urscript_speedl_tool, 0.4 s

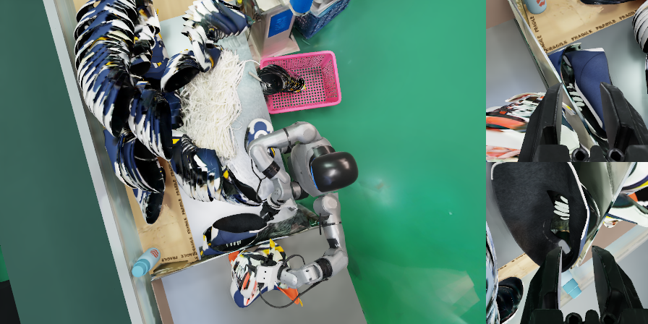R 75 1164 -181, -37 66 -66, 29 -59 -75, 24. L 20 1043 -312, -83 54 15, 17 0 98, 30. Camera 1322, 0 100 4, 100 0 0

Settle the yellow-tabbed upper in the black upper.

speedl(in_tool([0.020, 0.012, 0.025, -0.07, -0.11, -0.12]), a=5) # right
rq_move(184) # right
speedl(in_tool([0.000, 0.000, 0.000, 0.00, 0.00, 0.00]), a=5) # left
rq_move(165) # left
